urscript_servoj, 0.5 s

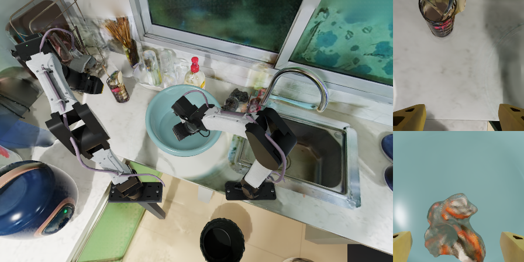R joints 48 92 57 -31 8 14, 255 25 71, 36 21 -91, 54 -84 3, 74. L joints 34 100 111 -89 22 46, 320 374 261, 37 -19 -91, -26 -96 10, 61. Camera -190 -3 849, 49 -1 -87, -1 -100 1
servoj([0.8416, 1.6118, 0.9878, -0.5416, 0.1427, 0.2383]) # right
rq_move(54) # right
servoj([0.5946, 1.7518, 1.9410, -1.5505, 0.3782, 0.7999]) # left
rq_move(89) # left

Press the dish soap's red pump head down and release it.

servoj([0.8156, 1.6068, 1.6482, -1.0749, 0.2452, 0.3246]) # right
rq_move(109) # right
rq_move(90) # left
